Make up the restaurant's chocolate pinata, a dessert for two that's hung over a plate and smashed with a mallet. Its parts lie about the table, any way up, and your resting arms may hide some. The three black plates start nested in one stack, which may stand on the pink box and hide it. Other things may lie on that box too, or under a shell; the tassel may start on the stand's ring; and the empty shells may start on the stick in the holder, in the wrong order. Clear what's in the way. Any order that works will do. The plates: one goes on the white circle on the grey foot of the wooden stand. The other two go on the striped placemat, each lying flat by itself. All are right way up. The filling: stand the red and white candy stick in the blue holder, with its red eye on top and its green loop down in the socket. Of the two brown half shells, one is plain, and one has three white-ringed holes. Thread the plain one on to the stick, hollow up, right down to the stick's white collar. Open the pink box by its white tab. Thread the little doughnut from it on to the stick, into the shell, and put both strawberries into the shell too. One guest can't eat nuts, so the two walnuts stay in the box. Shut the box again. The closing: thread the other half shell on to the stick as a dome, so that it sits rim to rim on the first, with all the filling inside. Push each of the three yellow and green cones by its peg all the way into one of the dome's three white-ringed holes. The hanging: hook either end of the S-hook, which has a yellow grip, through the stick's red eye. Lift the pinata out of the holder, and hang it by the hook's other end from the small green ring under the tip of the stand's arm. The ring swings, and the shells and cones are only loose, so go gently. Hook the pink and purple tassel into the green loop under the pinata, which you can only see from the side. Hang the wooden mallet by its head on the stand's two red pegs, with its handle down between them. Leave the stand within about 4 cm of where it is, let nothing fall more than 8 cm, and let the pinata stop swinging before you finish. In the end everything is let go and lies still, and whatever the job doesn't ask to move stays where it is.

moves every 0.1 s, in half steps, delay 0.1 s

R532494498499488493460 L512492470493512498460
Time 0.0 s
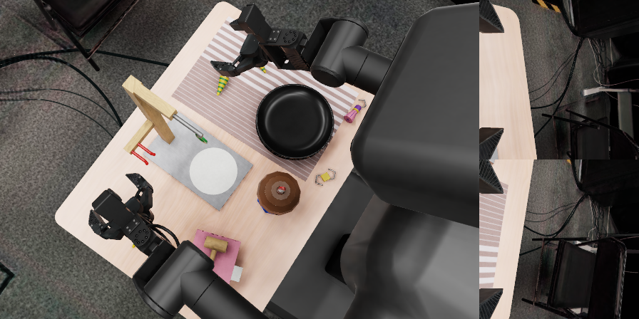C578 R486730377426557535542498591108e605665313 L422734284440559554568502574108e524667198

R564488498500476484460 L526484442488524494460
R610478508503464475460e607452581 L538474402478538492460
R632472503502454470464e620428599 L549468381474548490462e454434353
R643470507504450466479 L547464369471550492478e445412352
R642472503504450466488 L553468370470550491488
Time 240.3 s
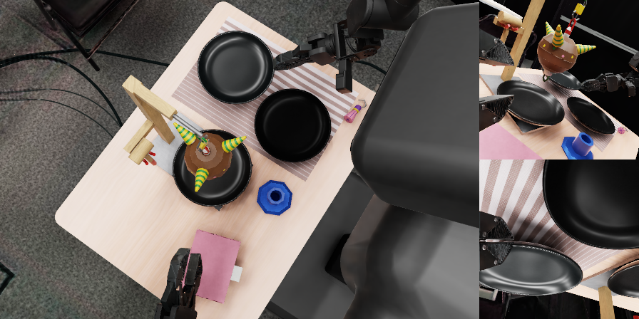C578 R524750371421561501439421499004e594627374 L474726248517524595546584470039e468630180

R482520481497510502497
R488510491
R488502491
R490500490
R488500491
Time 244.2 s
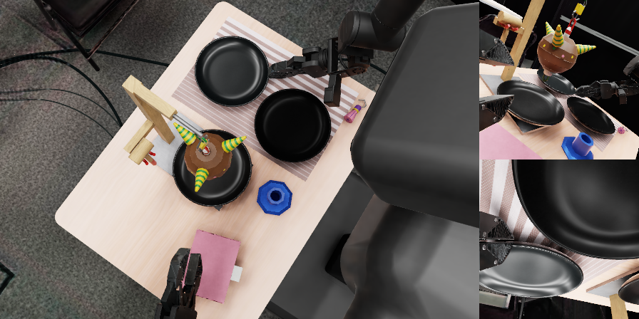C578 R521758369420560506440420504004e589636369 L474726248517524595546584470039e468630180

R503502500500500497521
R500498500500500500517
R498494504500500503506
R498494504
R499496506
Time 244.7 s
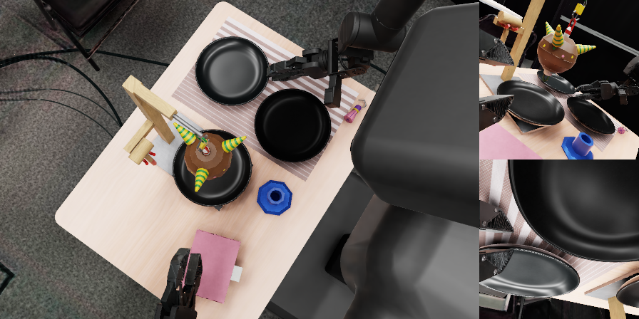C578 R522759368421561506439421504023e589636369 L474726248517524595546584470039e468630180

R499498506
R499498506
R501498504
hold
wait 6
R512494503502500499511
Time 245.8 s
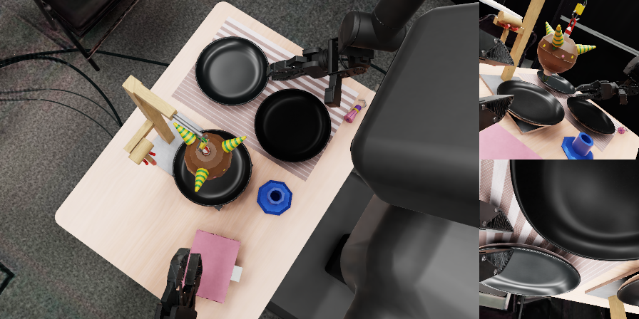C578 R522759368421561506439421504023e590635369 L474726248517524595546584470039e468630180

R524490502502500499511
R550464496496502498509
R568440493491504495500
R591456487476510483500
R601482477463516473500
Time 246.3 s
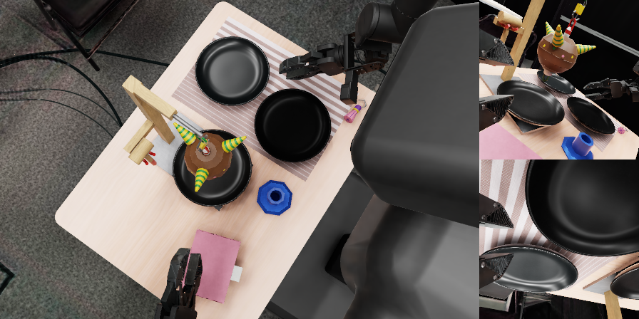C578 R533751366423564503436423510034e598628373 L474726248517524595546584470039e468630180

R607494472457518470500
R607494472457518470500
R609496473458516469500
R607496472458516469500
R608498476458518469500
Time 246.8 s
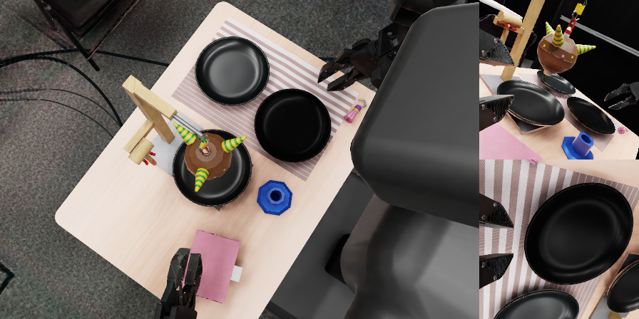C578 R560750357443580484423454544034e610616375 L474726248517524595546584470039e468630180

R610500475458518469500
R608500476459516471500
R606500476462514471500
R576504481474508480500
R545506480483504488500
